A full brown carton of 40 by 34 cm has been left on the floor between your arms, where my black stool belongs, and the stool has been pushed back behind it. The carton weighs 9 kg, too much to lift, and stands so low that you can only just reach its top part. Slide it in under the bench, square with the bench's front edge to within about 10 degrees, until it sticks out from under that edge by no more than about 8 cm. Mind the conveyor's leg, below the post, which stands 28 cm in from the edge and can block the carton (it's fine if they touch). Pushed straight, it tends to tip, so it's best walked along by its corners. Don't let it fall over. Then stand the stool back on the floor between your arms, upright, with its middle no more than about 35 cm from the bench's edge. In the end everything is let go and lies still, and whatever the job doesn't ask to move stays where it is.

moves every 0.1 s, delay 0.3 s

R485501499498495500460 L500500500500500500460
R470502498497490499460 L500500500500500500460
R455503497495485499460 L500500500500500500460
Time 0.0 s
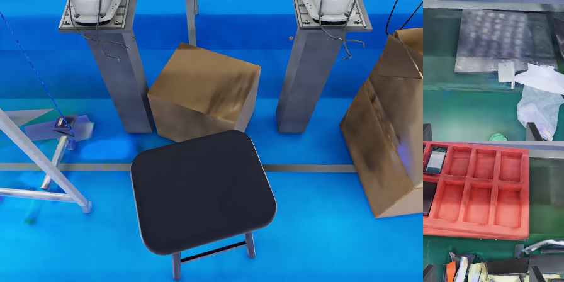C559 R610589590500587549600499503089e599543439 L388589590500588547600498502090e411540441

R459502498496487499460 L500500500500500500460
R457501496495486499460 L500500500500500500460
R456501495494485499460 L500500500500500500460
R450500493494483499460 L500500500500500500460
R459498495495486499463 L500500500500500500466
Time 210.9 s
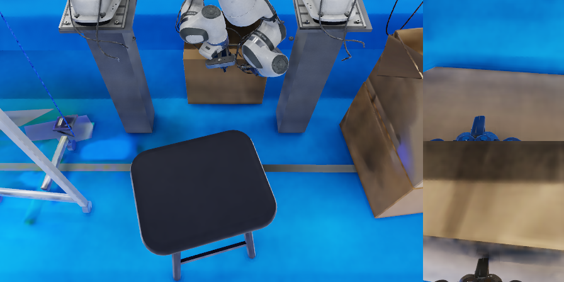C559 R542789520480573565598514515000e528627471 L513792518516598511401517498000e478627500

R507482541e489492518 L506478543501499499500
R509477548505501502500e489492518 L516473552504499493500
R510473556509502503500 L526469561508498488500
R514470565515503502500 L530470566511498487500
R500500500500500500500 L500500500500500500500
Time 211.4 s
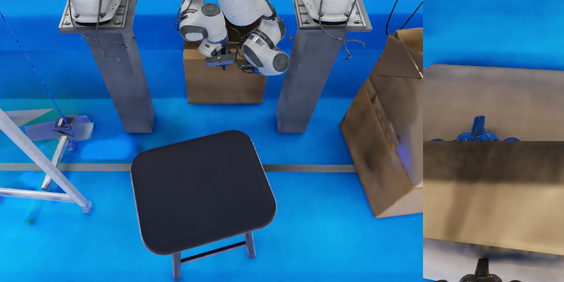C559 R542789520478574564598515517000e527627471 L514790520517598510401517499000e479626502

L500500500500500500500
R497502496 L499501503
R497502496 L500501507
R497502496 L500501505
R497502496e501501499 L500501504
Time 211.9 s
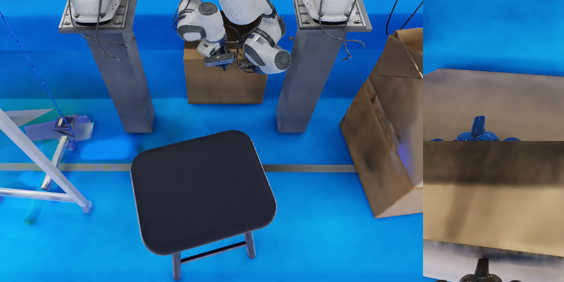C559 R542788521477574563597516517000e527626472 L513789518520598509402520498000e479625503

R497502497e501501499 L500501503
R497502497 L500501503
R499501498 L500501503
L500501502
hold
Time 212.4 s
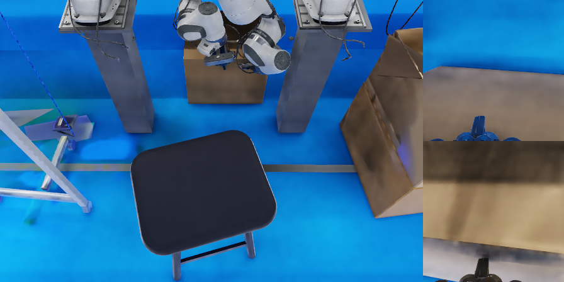C559 R542788520477575563597516517000e527626472 L513789519520598509402520497000e479625503

hold
hold
hold
hold
hold
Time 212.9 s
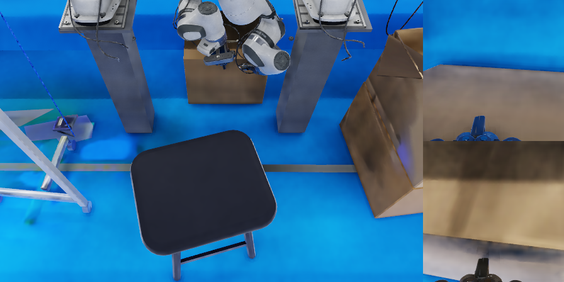C559 R541789520477575562597516517000e527626472 L513789519520598510402520498000e479626503

hold
R498500500501498501500 L493501499500497501500
R496500499501495501500 L485501497500494503500
R491500497502493502500 L472501494500492504500
R486500495502491503500 L462501490500490506500
R480501494502490503500 L454501489500490506500
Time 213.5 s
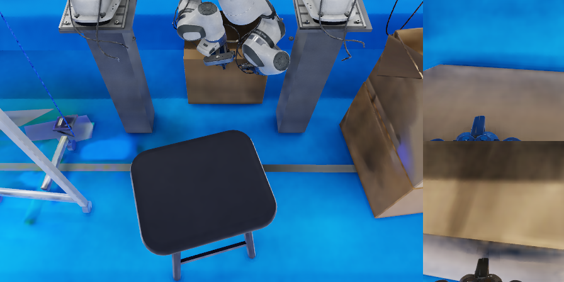C559 R542789520478575563597515517000e527626472 L513789520519598510402520498000e479626502

R477501493502490503500e504502494 L450501489500489506500
R473502495502490503500 L448501492500489506500
R472502497502490503500 L447502494500489506500
R479502499501492503500 L461500495499492504500
R478503501501492503500 L463501497499492504500
